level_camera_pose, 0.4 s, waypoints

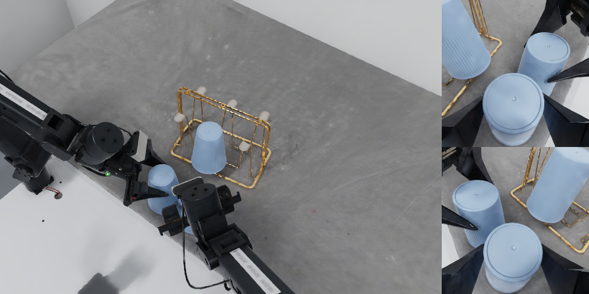R -53 814 439, -26 62 74, 92 -7 38, 65. L -118 812 485, 80 60 -1, -1 -1 -100, 64. Camera 896, 1 82 58, 100 -1 0
R487704360474562574592493538065 L471703371580560499499499400064

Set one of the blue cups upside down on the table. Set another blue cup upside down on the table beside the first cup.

R487704360474562574592493538029 L470703371580560499499499400029
